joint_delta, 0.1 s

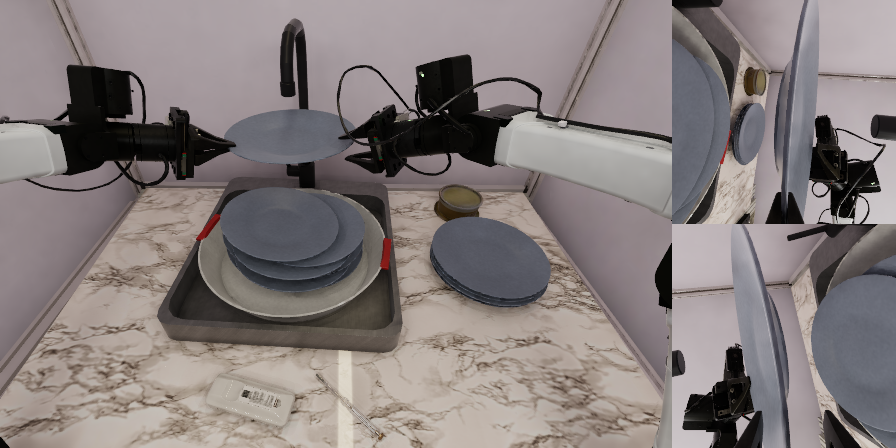R joints 33 115 106 -15 -26 80, 460 -24 289, 47 80 -37, -20 -32 -93, 37. L joints -12 100 82 -5 48 -74, 455 186 291, 47 -85 -26, 14 -22 97, 3. Camera -79 1 563, 77 -1 -64, 0 -100 2

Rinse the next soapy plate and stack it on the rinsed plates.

R502499499508500500501 L500500500500500500497
